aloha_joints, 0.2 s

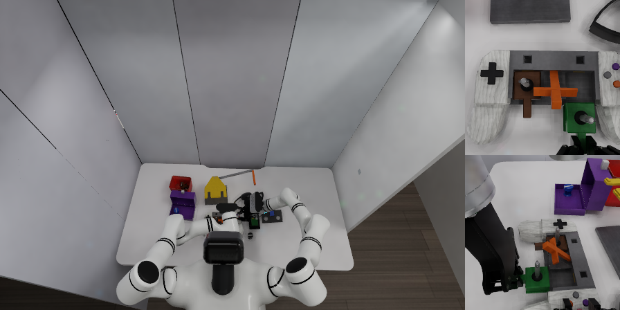R joints 44 97 -124 -39 -69 -61 83, 373 -81 70, 4 66 -75, 100 -5 0, 25. L joints -66 -127 132 67 144 86 -258, 291 -23 48, 18 0 -98, 2 -100 0, 10. Camera -121 -16 1337, 57 -2 -82, -1 -100 1
[-1.147, -2.208, 2.306, 1.172, 2.506, 1.496, -4.501, 0.16, 0.776, 1.686, -2.169, -0.681, -1.200, -1.070, 1.449, 0.40]

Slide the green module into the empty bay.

[-1.199, -2.164, 2.390, 1.159, 2.409, 1.433, -4.554, 0.09, 0.787, 1.712, -2.163, -0.635, -1.197, -1.068, 1.418, 0.40]
